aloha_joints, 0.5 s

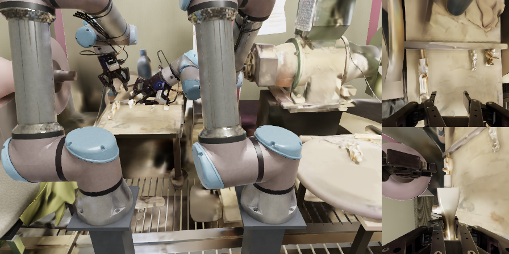R joints 102 -67 122 -169 -38 -150, 464 220 133, 7 82 -56, -5 -56 -83, 23. L joints 91 -69 96 -117 -104 -175, 597 308 126, -1 -24 -97, -5 -97 24, 53. Camera -564 -15 565, 88 0 -48, 0 -100 -1
[1.590, -1.196, 1.677, -2.039, -1.821, -3.060, 0.60, 1.779, -1.174, 2.128, -2.942, -0.670, -2.622, 0.27]

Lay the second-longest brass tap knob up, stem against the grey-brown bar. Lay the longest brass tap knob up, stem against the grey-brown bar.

[1.628, -1.384, 1.836, -1.965, -2.130, -2.975, 0.61, 1.781, -1.170, 2.126, -2.947, -0.669, -2.619, 0.00]
